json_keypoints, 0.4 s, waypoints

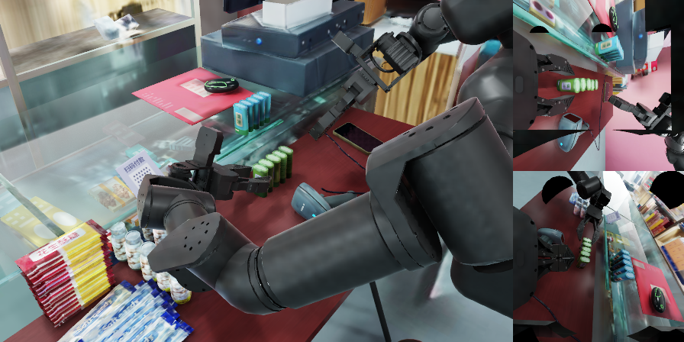R 450 -210 129, 42 52 -74, 26 -86 -45, 0. L 507 -58 56, 0 -91 -42, -100 0 0, 54. Camera -69 622 694, 53 -63 -57, -76 -65 0
{"right": {"points": [399.0, -271.8, 217.7, 447.4, -201.1, 133.1, 452.5, -218.2, 124.1]}, "left": {"points": [507.7, 50.4, 106.9, 469.9, -58.2, 56.2, 544.3, -58.4, 55.8]}}

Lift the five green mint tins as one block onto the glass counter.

{"right": {"points": [399.0, -271.7, 217.8, 447.4, -201.0, 133.2, 452.6, -218.1, 124.2]}, "left": {"points": [508.0, 59.9, 113.2, 469.9, -48.7, 62.4, 544.8, -48.9, 62.1]}}
